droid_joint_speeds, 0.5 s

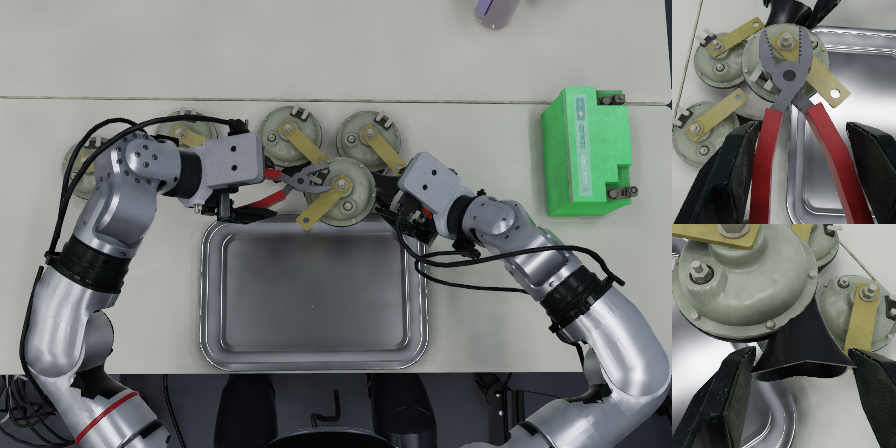R joints -72 -71 65 -5 74 32 21, 335 -84 105, 42 66 -62, 83 -55 -2, 54. L joints -85 57 -54 19 -40 35 -77, 326 67 177, 1 -72 -69, -100 -5 3, 52. Camera 150 0 915, 18 -1 -98, -2 -100 1

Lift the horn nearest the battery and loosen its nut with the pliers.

[-0.01, 0.00, 0.00, 0.00, -0.01, 0.01, 0.00, 0.85, 0.03, -0.02, 0.01, -0.04, -0.02, 0.01, 0.06, 0.42]
